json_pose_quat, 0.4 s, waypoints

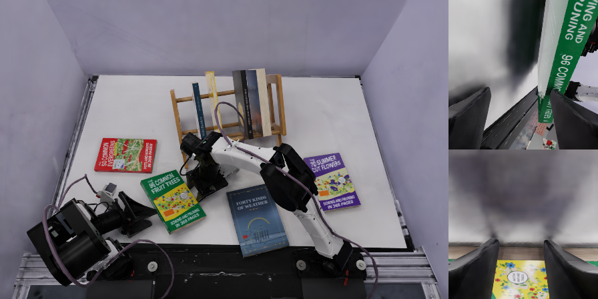R 234 99 12, -9 14 -99, -84 -55 0, 50. L 146 238 37, 52 -72 -46, 27 -37 89, 64. Camera -157 14 953, 51 -1 -86, -1 -100 0
{"right": {"position": [0.234, 0.099, 0.012], "rotation": [0.038, -0.877, 0.474, 0.074], "gripper": 0.050}, "left": {"position": [0.146, 0.238, 0.037], "rotation": [0.494, 0.813, 0.263, 0.162], "gripper": 0.064}}

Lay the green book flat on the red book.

{"right": {"position": [0.219, 0.117, 0.009], "rotation": [0.054, -0.875, 0.469, 0.108]}, "left": {"position": [0.153, 0.227, 0.056], "rotation": [0.538, 0.788, 0.244, 0.171], "gripper": 0.059}}
